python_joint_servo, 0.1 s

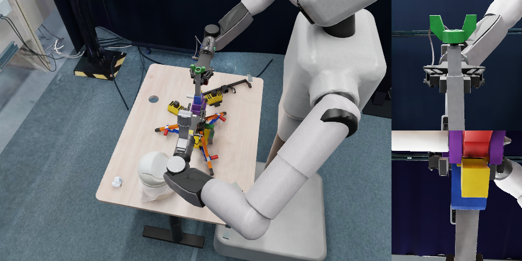R joints 60 63 -100 -88 -105 37 -57, 357 -85 347, 2 100 2, -100 2 0, 18. L joints -39 40 79 -75 -56 -32 -51, 356 -29 265, -2 -100 0, -100 2 0, 39. Camera 214 696 1121, 11 -59 -80, -98 -19 0
right.servo_j([1.052, 1.097, -1.744, -1.527, -1.838, 0.646, -0.995])
right.gripper.move(0.018)
left.servo_j([-0.673, 0.694, 1.386, -1.305, -0.979, -0.564, -0.891])
left.gripper.move(0.039)

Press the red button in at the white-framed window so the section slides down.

right.gripper.move(0.004)
left.servo_j([-0.671, 0.697, 1.384, -1.305, -0.980, -0.568, -0.891])
left.gripper.move(0.040)
